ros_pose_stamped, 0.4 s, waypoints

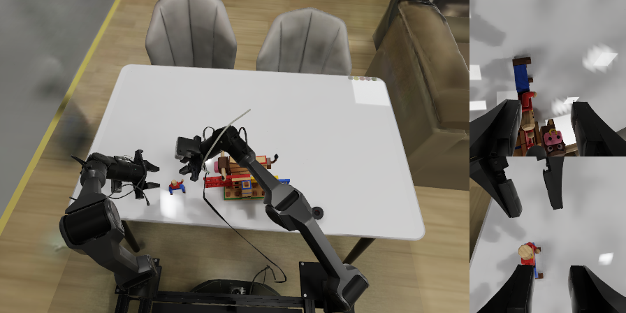R 334 211 138, -8 65 -75, 100 9 -4, 25. L 302 308 100, 28 -49 -82, 96 19 22, 38. Camera -101 13 960, 51 4 -86, 7 -100 0
right_pose: {position: {x: 0.3340, y: 0.2109, z: 0.1385}, orientation: {x: -0.637, y: -0.686, z: -0.225, w: 0.271}}
right_gripper: {position: 0.0254}
left_pose: {position: {x: 0.3015, y: 0.3085, z: 0.1003}, orientation: {x: 0.631, y: 0.717, z: -0.094, w: 0.281}}
left_gripper: {position: 0.0384}

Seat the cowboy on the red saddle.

right_pose: {position: {x: 0.3419, y: 0.2104, z: 0.1444}, orientation: {x: -0.633, y: -0.686, z: -0.242, w: 0.265}}
right_gripper: {position: 0.0260}
left_pose: {position: {x: 0.2921, y: 0.2795, z: 0.1016}, orientation: {x: 0.581, y: 0.735, z: -0.183, w: 0.300}}
left_gripper: {position: 0.0395}
